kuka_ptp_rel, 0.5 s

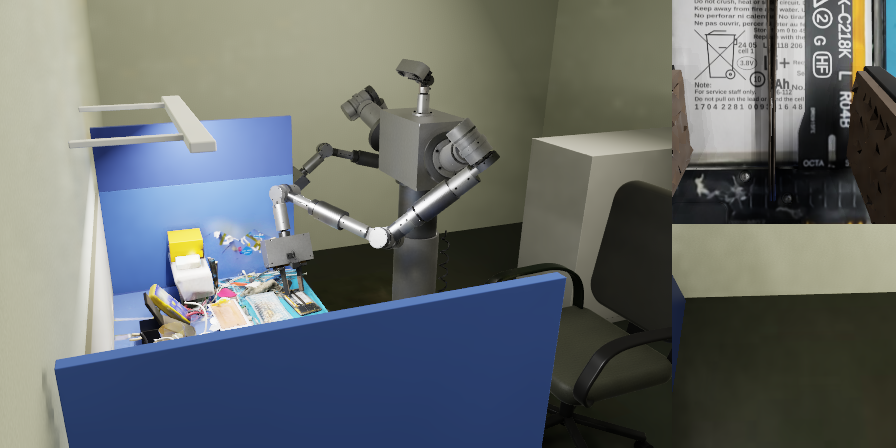R joints 60 -106 -68 -133 32 54 -10, 367 -443 120, 78 0 -63, -2 -100 -2, 78. L joints 31 120 -69 -58 -8 121 -150, 454 155 30, -4 40 -92, 99 14 2, 40. Camera 896 1738 838, -32 -88 -34, -94 34 0

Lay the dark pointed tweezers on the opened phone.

L: PTP_REL {A1 -1.30, A2 -1.90, A3 -1.74, A4 -8.07, A5 -0.76, A6 8.67, A7 1.05}
L: GRIP(39.2)
